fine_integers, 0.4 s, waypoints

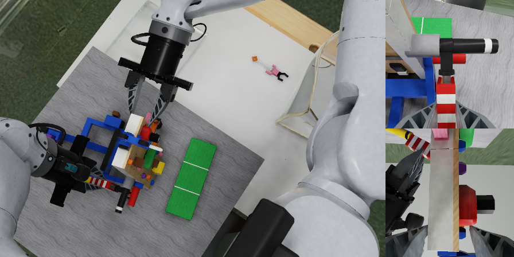R 327 -104 408, -23 90 -36, -97 -22 7, 34. L 349 39 273, -55 -16 -82, -28 96 1, 15. Camera 124 22 1240, 13 -19 -97, -83 -56 0
32663,-10448,40834,-16523,13909,12012,3426,34939,3933,27299,3680,-25143,1045,1477

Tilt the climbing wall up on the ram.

32665,-10487,40792,-16534,13905,12014,3295,34582,3935,26827,3726,-25110,1047,0
